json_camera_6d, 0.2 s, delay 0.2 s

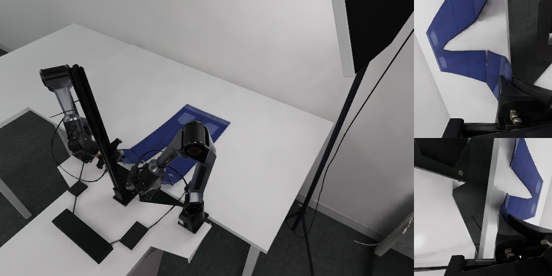R -194 171 1140, 6 13 99, 33 -94 11, 12. L -364 84 1218, 41 29 87, -60 80 2, 12. Camera 1002, 1 -69 -73
{"right": {"position": [-0.194, 0.171, 1.140], "rotation": [-0.943, -0.319, 0.100, 0.328, -0.939, 0.106], "gripper": 0.012}, "left": {"position": [-0.364, 0.084, 1.218], "rotation": [0.684, 0.531, -0.500, -0.604, 0.797, 0.020], "gripper": 0.012}}

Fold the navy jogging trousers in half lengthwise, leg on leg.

{"right": {"position": [-0.196, 0.181, 1.142], "rotation": [-0.937, -0.331, 0.114, 0.344, -0.931, 0.122], "gripper": 0.000}, "left": {"position": [-0.370, 0.087, 1.225], "rotation": [0.684, 0.545, -0.485, -0.614, 0.789, 0.021], "gripper": 0.000}}
